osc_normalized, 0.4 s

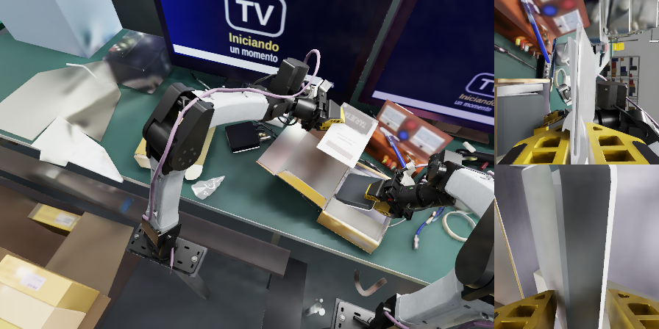R 307 -212 76, 11 58 -81, -22 -78 -59, 34. L 420 -60 226, 19 -94 -30, -4 -31 95, 8. Camera -123 -3 750, 52 20 -83, 35 -94 0

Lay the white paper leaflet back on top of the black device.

[-0.003, 0.002, -0.005, 0.000, 0.000, 0.000, 1.00, 0.000, 0.000, 0.000, 0.000, 0.000, 0.000, 1.00]
